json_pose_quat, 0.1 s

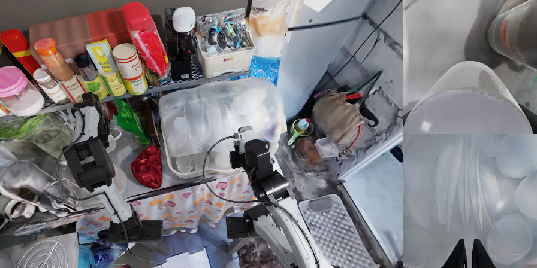R 234 -160 255, 85 21 -49, 23 -97 -1, 8. L 355 380 110, 6 19 -98, 99 9 8, 72. Camera -164 -29 980, 52 -1 -85, -3 -100 -1
{"right": {"position": [0.234, -0.160, 0.255], "rotation": [0.063, -0.857, -0.100, -0.502], "gripper": 0.008}, "left": {"position": [0.355, 0.380, 0.110], "rotation": [0.042, -0.667, -0.738, -0.091], "gripper": 0.072}}

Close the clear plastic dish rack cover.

{"right": {"position": [0.222, -0.164, 0.173], "rotation": [0.055, -0.864, -0.096, -0.491], "gripper": 0.007}, "left": {"position": [0.335, 0.378, 0.075], "rotation": [0.066, -0.657, -0.749, -0.052], "gripper": 0.031}}
